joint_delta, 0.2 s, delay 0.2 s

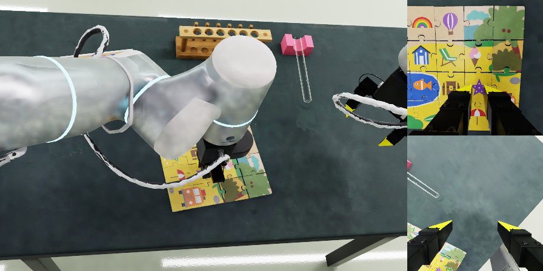R joints 66 -31 -55 123 -19 37 80, 559 -285 150, 0 0 -100, -79 -62 0, 84. L joints -20 -53 12 96 47 37 32, 517 59 23, -1 1 -100, -99 -16 1, 17. Camera 145 206 850, 48 -16 -86, -7 -99 15

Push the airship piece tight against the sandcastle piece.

R500500500500500500500501 L496557492470471438567540
